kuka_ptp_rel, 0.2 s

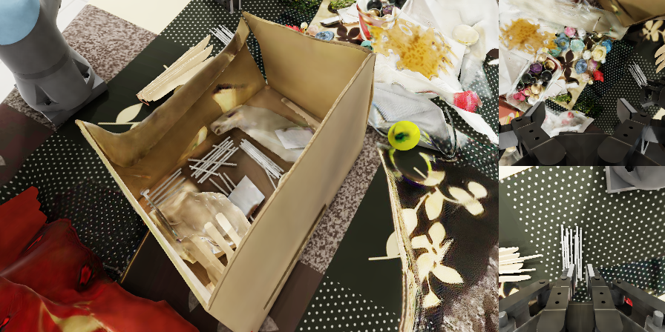R joints -133 -90 133 -133 -90 -125, 167 122 95, 0 0 -100, 14 99 0, 14. L joints -203 -118 115 -90 -90 19, 330 254 330, 2 -2 -100, -66 -75 0, 85. Camera 638 -353 615, -30 34 -89, 75 66 0

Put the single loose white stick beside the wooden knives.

R: PTP_REL {A1 -1.66, A2 -0.16, A3 -1.40, A4 1.56, A5 0.00, A6 -1.66}
